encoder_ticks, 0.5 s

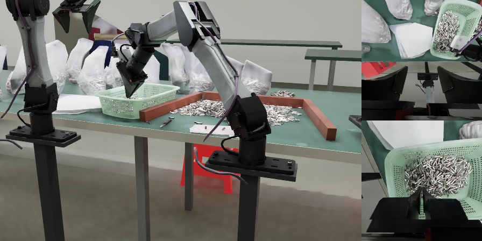R joints 56 136 119 -33 -11 -13, 315 190 75, 20 63 -75, 95 -30 1, 4. L joints 11 86 110 -87 5 11, 277 357 300, 47 1 -88, -1 -100 -1, 87. Camera -800 -424 340, 90 33 -28, 35 -94 0
2680,3592,3397,1675,1923,1898,4,2179,3024,3298,1062,2104,2170,87

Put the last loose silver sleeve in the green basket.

2679,3592,3386,1694,1925,1908,0,2179,3024,3298,1062,2104,2170,87
